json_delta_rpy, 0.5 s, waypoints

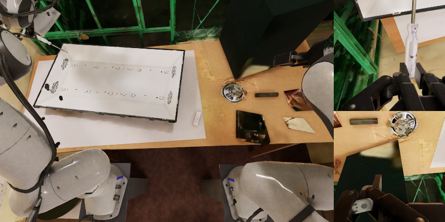R 344 -355 374, 45 3 -89, 1 100 4, 89. L 653 675 215, 13 45 -88, -95 30 1, 18. Camera 3 1 833, 37 4 -93, 2 -100 -4

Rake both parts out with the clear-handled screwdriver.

{"left": {"position": {"x": -21.8, "y": 83.3, "z": 2.6}, "rotation": {"roll": 3.6, "pitch": -1.4, "yaw": 7.6}, "grip": 0.00}}
